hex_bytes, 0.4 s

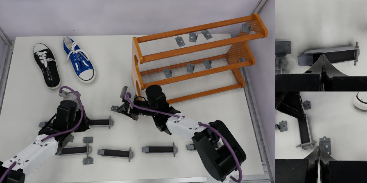R -44 919 337, -93 31 18, 21 6 98, 2. L -171 970 307, 26 74 62, 93 -36 3, 0. Camera 1003, 3 91 42, 100 -4 0

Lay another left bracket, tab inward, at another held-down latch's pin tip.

72C84187382D7FE802FFF800800800800800800FFF
